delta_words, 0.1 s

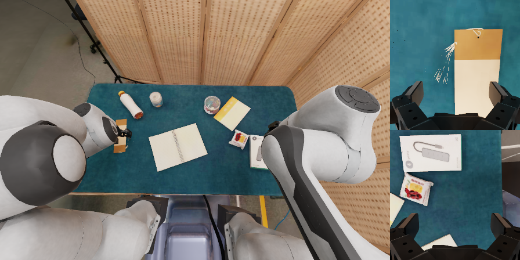R 281 538 144, 0 100 -1, -14 -1 -99, 85. L -405 795 269, -1 100 2, -99 0 -13, 79. Camera 847, 1 93 37, 100 -1 0

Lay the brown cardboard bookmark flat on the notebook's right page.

L left 13 down 4 away 6 tipnear 1 open 1
